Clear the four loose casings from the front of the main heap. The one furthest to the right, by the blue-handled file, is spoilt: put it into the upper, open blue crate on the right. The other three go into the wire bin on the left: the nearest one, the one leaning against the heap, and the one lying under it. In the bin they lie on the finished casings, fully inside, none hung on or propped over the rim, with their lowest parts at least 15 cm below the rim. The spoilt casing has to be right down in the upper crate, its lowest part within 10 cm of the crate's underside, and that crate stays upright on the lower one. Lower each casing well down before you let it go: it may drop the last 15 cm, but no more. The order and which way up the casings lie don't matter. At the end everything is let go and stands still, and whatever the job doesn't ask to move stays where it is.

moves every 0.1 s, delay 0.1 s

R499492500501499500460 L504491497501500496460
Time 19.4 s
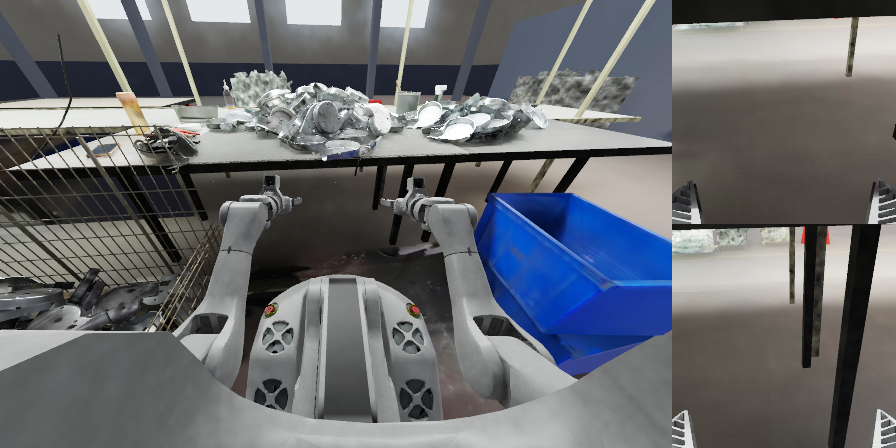C536 R561611442498542591600502502119e552592285 L445610441498541591600501501119e437592283 E500536

R497485500501497501460 L508483494502499492460
R494473500502495502460 L516470489503499486460
R496463500502494502460 L520461486504499481460
R494453500503492503466 L524451483505499477466
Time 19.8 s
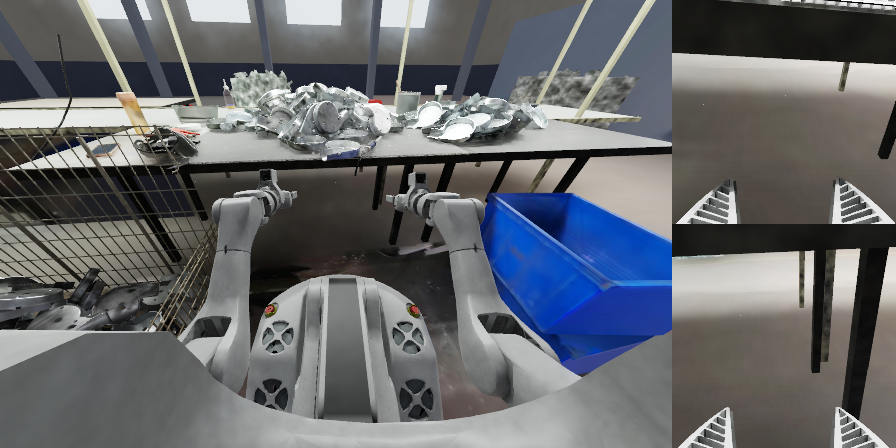C536 R559603441491541591600504508043e555591287 L449598438504537593599483503043e443593282 E500536

R493445501504491503490 L527447481505498475489
R493442501504491503500 L529444480505498474500
R493441500504491503500 L530443480505499473500e540497496
R493440500505491503500 L523437484505500478500e530492507
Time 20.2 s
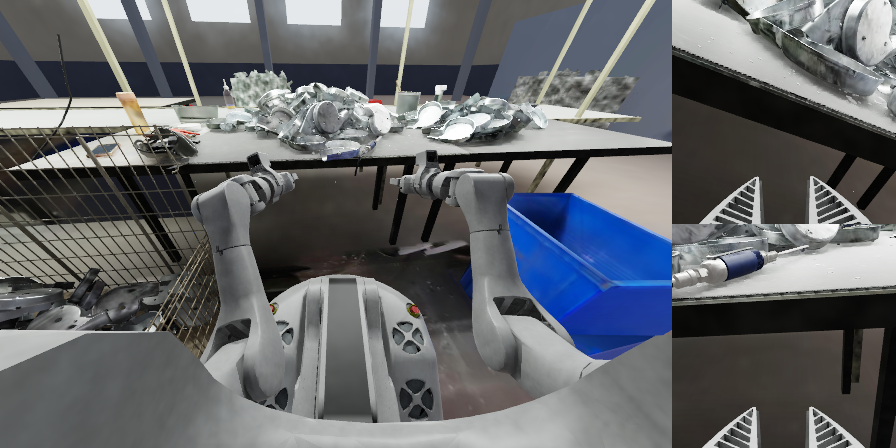C536 R555582441477536590597509521031e562587294 L460577430513527595586449503031e456593282 E500536

R493440500505491503500 L513435488504500484500
R493442500503493501500 L500431497502503497500
R492442500502496499500 L486432504501505509500
R490448499501499497500 L473439510500505517500
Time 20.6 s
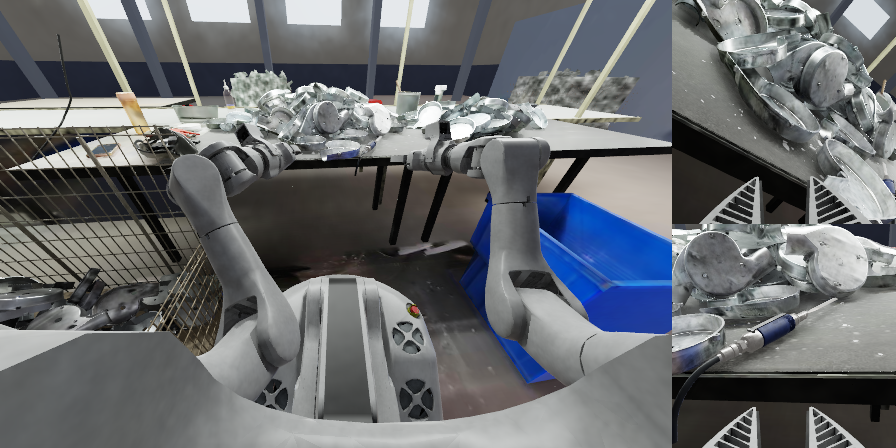C536 R552561441468532589595510530031e568580302 L462552428519523595581441498031e453586291 E500536

R488456499500500496500 L467448512498505520500e396452545
R493467500500501497500 L466456511498504519500e409449537
R503475500499502496500e539476512 L464462510498502516500e427451526
R507484501499502496500e525483508 L472478507499499509500e462471512
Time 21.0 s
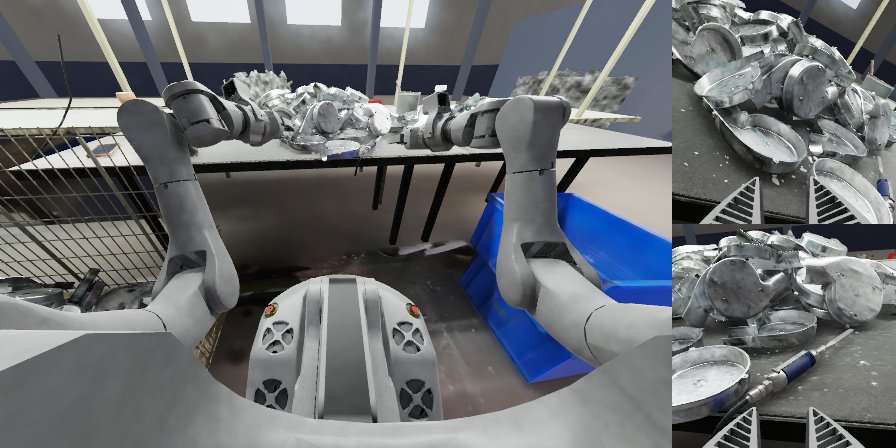C536 R546549439467534588594507532031e574572309 L454538431521529593591458493031e429576303 E500536

R511491503501503498500 L488491503500499503500
R503497501 L500498500
hold
hold
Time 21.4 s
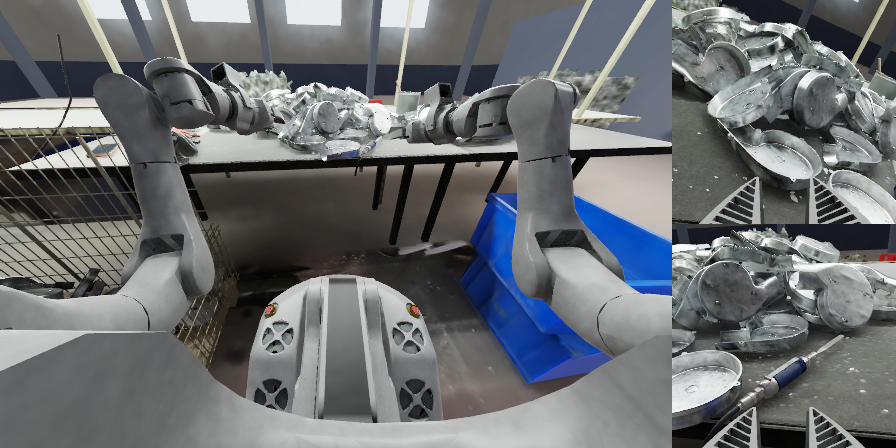C536 R549547440470534589595505530031e578569311 L451535432519529594592461493031e421570305 E500536

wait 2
B505498502
B509496503
B514495504
B518493505
B519492505
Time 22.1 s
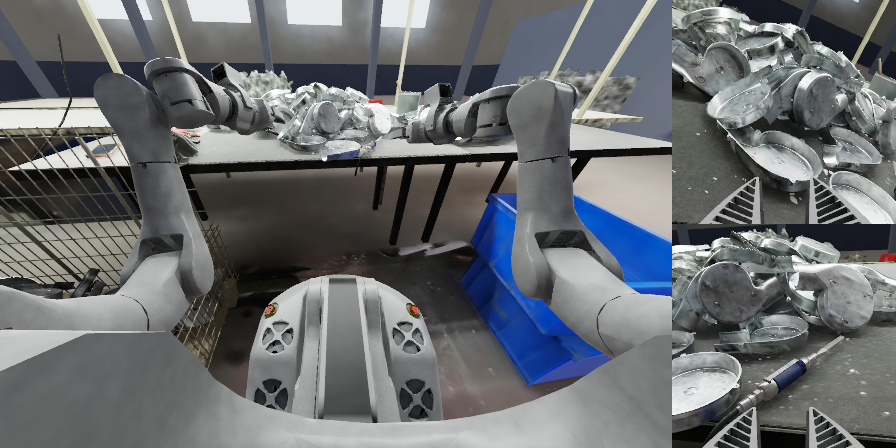C536 R549547441470534589595505530031e578569312 L452535432519529594592461493031e422570305 E500536

B520492505
B520492505
B520492505
B520491505
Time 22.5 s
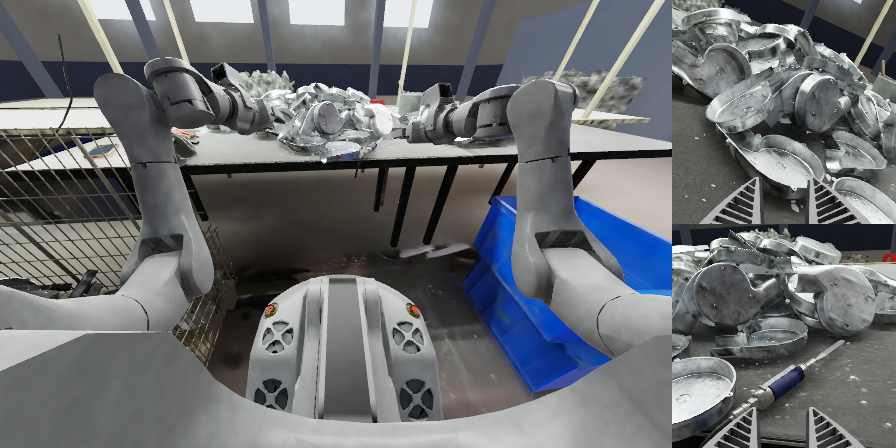C536 R551545439471534589596505529031e579568308 L454534430520529593592461493031e422569304 E500536

B520491505
B520491505
B520491505
B520491505
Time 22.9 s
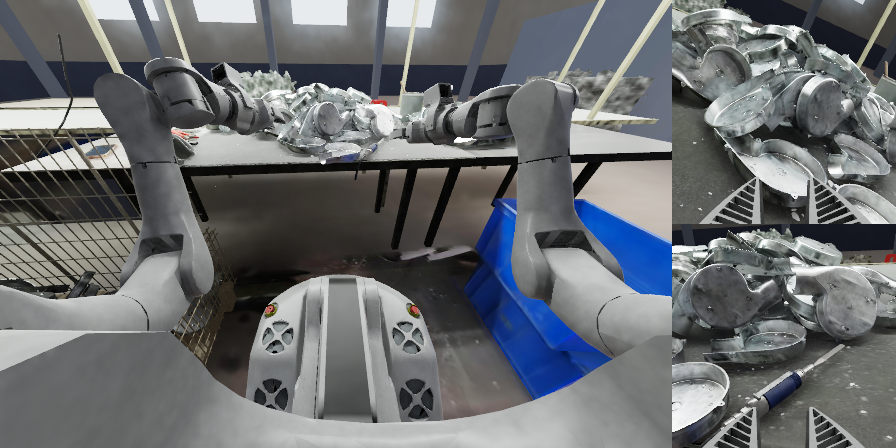C536 R550543442470534589595505531032e581566312 L454532432518529594592461494031e424566305 E500536

B520492505
B520492505
B520492505
B520491505
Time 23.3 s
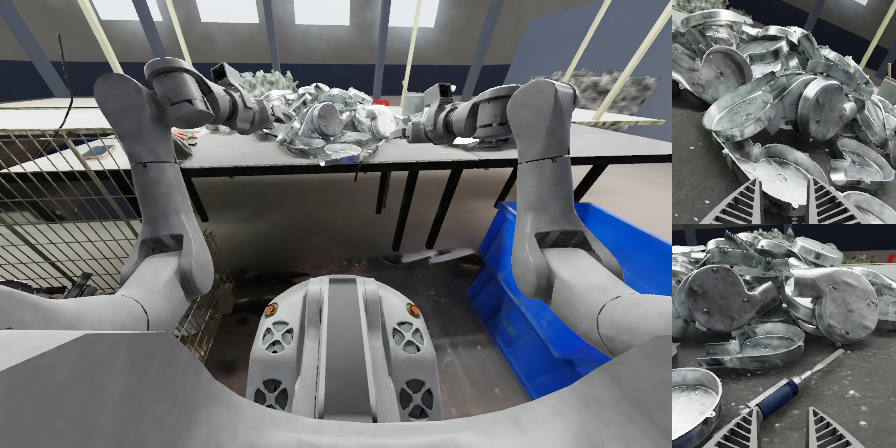C537 R550545438471534589596505529032e578568308 L453534430520529593592461493031e422568303 E500536

B520491505
B520491505
B520491505
B520491505
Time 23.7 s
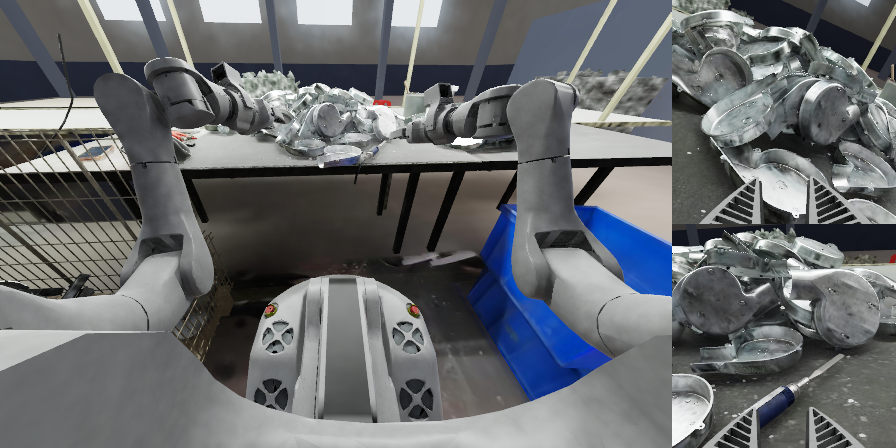C536 R553544440470534589595505530032e582567310 L456533431519529594592461494031e426567304 E500536

B520492505
B520492505
B520492505
B520491505
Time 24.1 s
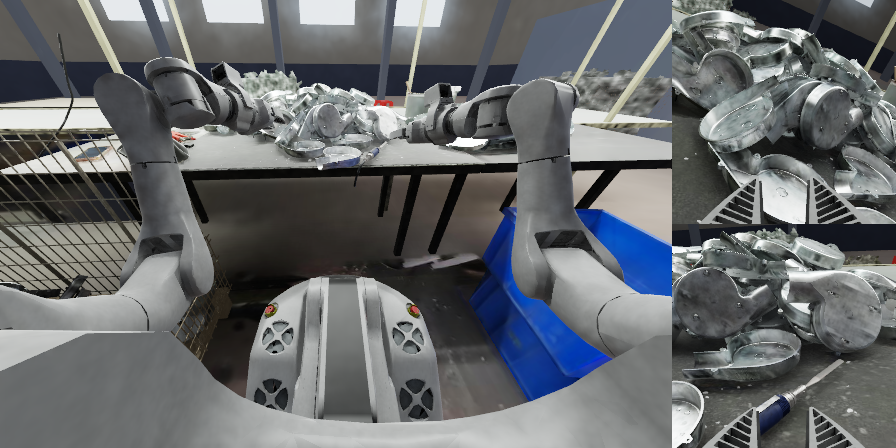C536 R553544440471534590596505529032e581567310 L456533432520529593592461492031e424568306 E500536

B520491505
B520491505
B520491505
B520491505
